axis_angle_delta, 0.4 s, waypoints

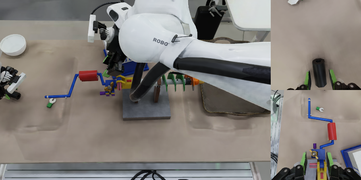R 419 71 264, -2 48 -87, 100 3 -1, 44. L 461 492 33, 0 0 -100, -94 35 0, 41. Camera -13 -7 858, 51 -2 -86, -1 -100 2

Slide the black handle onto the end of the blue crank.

right gripper: 4.4
left position: 0.0 0.0 -1.9; rotation: -0.68 -0.72 -0.12 0.4
